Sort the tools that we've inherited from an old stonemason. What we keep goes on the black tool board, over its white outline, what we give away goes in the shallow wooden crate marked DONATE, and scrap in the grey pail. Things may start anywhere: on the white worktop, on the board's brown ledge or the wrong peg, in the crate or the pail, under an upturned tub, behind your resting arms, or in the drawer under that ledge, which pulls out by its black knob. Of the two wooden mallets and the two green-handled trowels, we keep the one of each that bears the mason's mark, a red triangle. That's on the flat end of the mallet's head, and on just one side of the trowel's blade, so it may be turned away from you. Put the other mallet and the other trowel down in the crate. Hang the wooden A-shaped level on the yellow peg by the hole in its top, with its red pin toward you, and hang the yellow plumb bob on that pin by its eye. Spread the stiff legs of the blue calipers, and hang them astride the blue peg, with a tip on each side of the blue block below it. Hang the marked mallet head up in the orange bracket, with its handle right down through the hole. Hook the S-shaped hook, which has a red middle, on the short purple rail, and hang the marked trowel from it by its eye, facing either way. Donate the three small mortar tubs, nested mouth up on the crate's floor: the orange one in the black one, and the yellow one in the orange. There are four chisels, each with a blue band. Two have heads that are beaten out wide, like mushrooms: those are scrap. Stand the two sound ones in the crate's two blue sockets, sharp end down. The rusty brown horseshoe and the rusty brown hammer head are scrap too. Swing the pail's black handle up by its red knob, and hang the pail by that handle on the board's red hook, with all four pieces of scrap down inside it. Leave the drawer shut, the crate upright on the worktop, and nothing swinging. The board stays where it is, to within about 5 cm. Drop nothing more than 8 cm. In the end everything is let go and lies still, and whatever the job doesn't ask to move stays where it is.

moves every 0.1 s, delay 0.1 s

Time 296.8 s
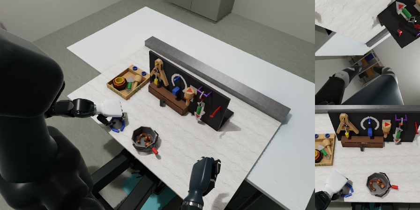C550 R545670328567545559465448578023e510659222 L449726411501600501592498540019e364701410

L499505499
L498505500
L498505500499499502536
L498504499499499502536
L498505499499499502523
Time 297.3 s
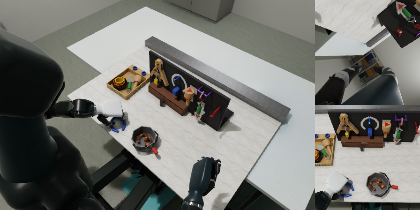C550 R545670328567545559465448578023e510659222 L449726412503600502592496540035e364702409

L497506498499500502507
L497506498499500502505
L497506498499500502505
L497505498499500502505
L497505498499500502505
L497505498499500502505
L497505498
L497505498
L497505498
L497505498
L497505498
L497505498
L497505498
L497505498
L497505498
L497505498
L497505498
L497505498499500502486
L497505498499500502486
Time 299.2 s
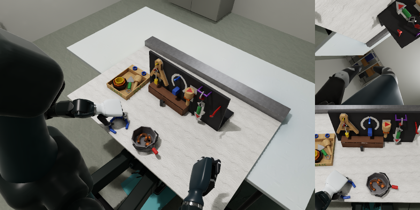C550 R545670328567545559465448578023e510659222 L449726412503600502591496540046e365702409

L497505498499500502492
L498504499
L498504499
L498503499
L498491500
L498478499
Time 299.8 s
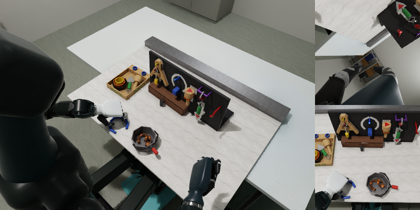C550 R545670328567545559465448578023e510659222 L449726411502600501592498540038e365701410

L501466500
L507457503502501496500
L508467505502500495500
L507480504502500496500
L505489502502500497500
